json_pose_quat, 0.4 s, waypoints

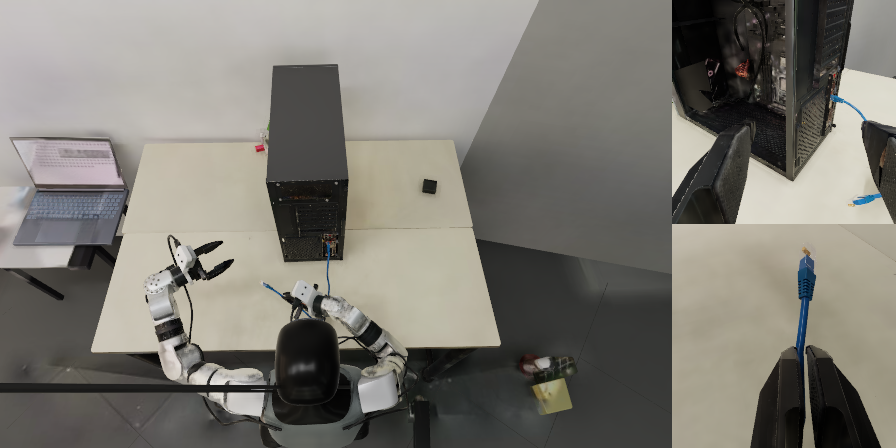R 279 82 93, 36 85 -38, 92 -39 -1, 4. L 340 227 258, 56 -83 -7, -83 -56 1, 58. Camera -112 -33 1160, 51 -3 -86, -3 -100 2
{"right": {"position": [0.279, 0.082, 0.093], "rotation": [0.310, -0.694, -0.455, -0.463], "gripper": 0.004}, "left": {"position": [0.340, 0.227, 0.258], "rotation": [0.323, 0.649, -0.339, 0.599], "gripper": 0.058}}

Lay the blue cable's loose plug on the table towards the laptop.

{"right": {"position": [0.292, 0.148, 0.051], "rotation": [0.301, -0.696, -0.505, -0.413], "gripper": 0.000}, "left": {"rotation": [0.324, 0.650, -0.339, 0.599]}}
